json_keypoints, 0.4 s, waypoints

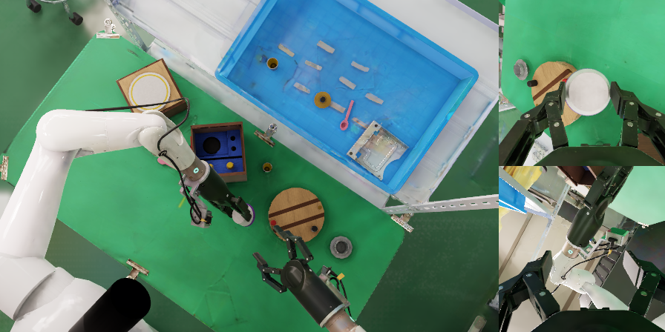R 364 -162 334, 20 92 -34, -87 1 -49, 87. L 381 -67 132, -6 -59 -80, -31 78 -55, 56. Camera 329 -141 1539, 13 10 -99, 60 -80 0
{"right": {"points": [339.8, -272.4, 374.7, 410.3, -162.7, 359.7, 317.0, -161.6, 307.9]}, "left": {"points": [388.8, 4.4, 228.8, 369.3, -37.2, 111.7, 393.0, -96.1, 153.2]}}

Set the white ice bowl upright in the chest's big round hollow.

{"right": {"points": [339.6, -272.4, 375.2, 410.8, -162.7, 360.6, 316.3, -161.6, 308.1]}, "left": {"points": [382.4, 30.0, 275.2, 368.1, -27.3, 166.6, 376.5, -72.0, 205.5]}}
